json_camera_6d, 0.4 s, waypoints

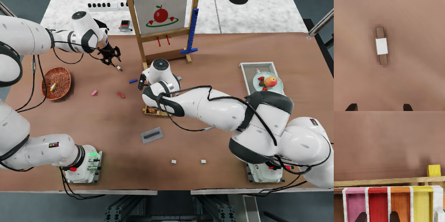R -93 -100 946, -20 28 94, 12 -94 31, 25. L -345 -332 987, 15 29 95, 72 -68 9, 48. Camera 928, -1 -36 -93
{"right": {"position": [-0.093, -0.100, 0.946], "rotation": [-0.973, -0.170, -0.155, 0.116, -0.944, 0.308], "gripper": 0.025}, "left": {"position": [-0.345, -0.332, 0.987], "rotation": [-0.673, -0.669, 0.314, 0.723, -0.685, 0.091], "gripper": 0.048}}

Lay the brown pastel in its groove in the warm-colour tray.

{"right": {"position": [-0.095, -0.100, 0.962], "rotation": [-0.978, -0.153, -0.141, 0.106, -0.949, 0.297], "gripper": 0.000}, "left": {"position": [-0.357, -0.346, 1.039], "rotation": [-0.710, -0.652, 0.266, 0.704, -0.666, 0.246], "gripper": 0.048}}
